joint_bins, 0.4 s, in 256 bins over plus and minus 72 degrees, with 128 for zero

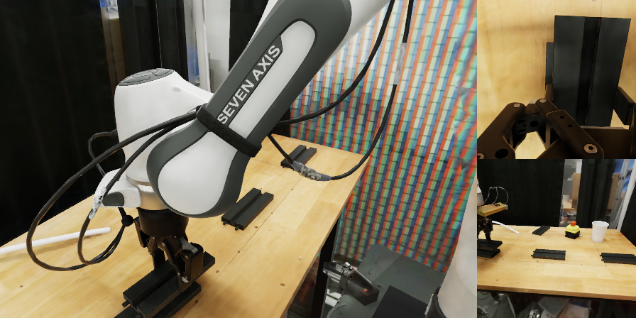R joints 14 3 14 -143 -2 146 -60, 415 224 65, 0 0 -100, -100 -1 0, 64. Camera 66 455 508, 57 -67 -47, -76 -65 0

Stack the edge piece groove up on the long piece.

129 133 128 129 126 131 131 128
